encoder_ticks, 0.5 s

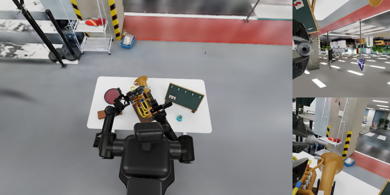R joints -4 -13 35 -136 -81 -6 -61, 477 2 303, 88 33 -34, -23 -33 -92, 45. L joints -11 21 -4 -103 123 40 20, 539 49 298, 65 -76 0, -3 -3 100, 29. Camera -147 -10 1415, 47 3 -88, 5 -100 -1
2004,1901,2441,500,1125,1976,1356,45,1927,2292,2003,877,3449,2500,2275,29

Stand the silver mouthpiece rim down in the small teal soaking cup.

1986,1932,2471,484,1097,1790,1319,32,1927,2295,2000,876,3451,2495,2273,18
